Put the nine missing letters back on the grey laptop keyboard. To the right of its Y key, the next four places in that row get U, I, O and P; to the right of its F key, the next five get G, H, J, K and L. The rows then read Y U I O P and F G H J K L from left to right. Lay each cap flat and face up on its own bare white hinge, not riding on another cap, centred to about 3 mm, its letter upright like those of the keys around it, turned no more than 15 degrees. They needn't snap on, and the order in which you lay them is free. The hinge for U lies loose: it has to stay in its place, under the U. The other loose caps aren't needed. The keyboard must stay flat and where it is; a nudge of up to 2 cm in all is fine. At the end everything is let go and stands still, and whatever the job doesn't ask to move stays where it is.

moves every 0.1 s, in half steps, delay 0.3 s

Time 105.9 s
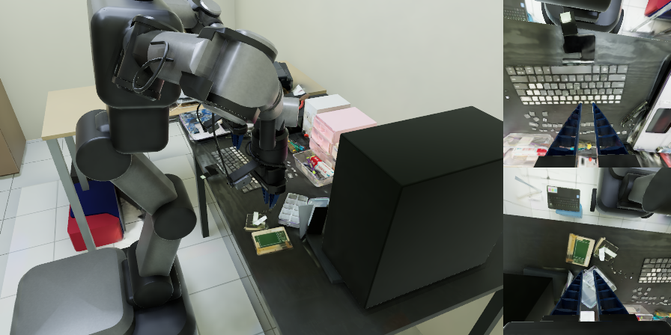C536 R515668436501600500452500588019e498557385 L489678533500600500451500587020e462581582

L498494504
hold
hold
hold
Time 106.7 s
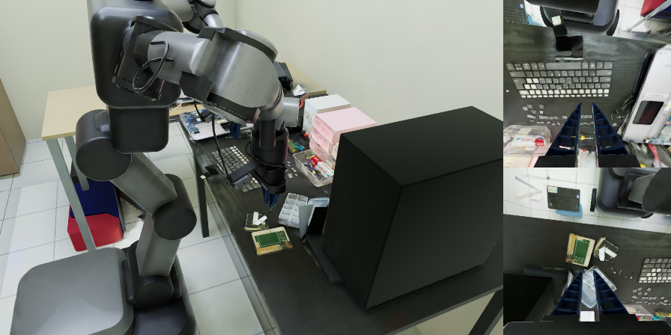C536 R515668436501600500452500588019e498557385 L488675537500600500451500587020e459577587

hold
hold
hold
hold
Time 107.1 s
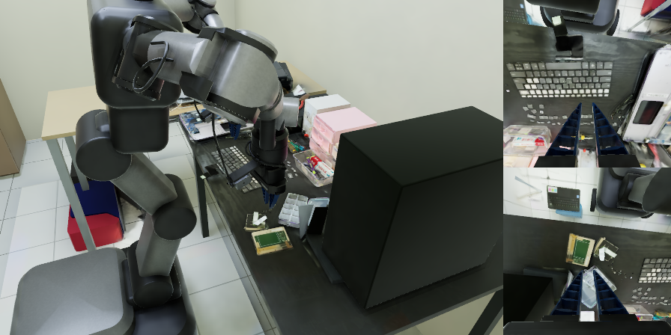C536 R515668436501600500452500588019e498557385 L488675537500600500451500587020e459577587

hold
hold
hold
hold
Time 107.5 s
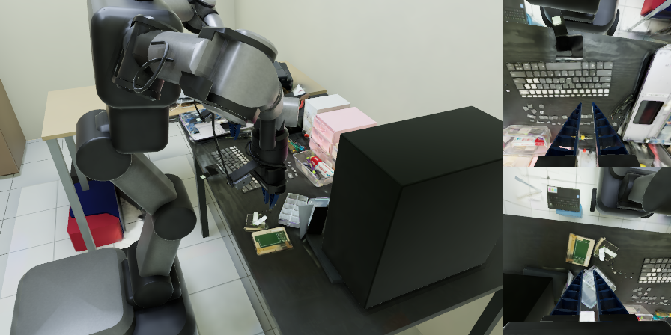C536 R515668436501600500452500588019e498557385 L488675537500600500451500587020e459577587

done
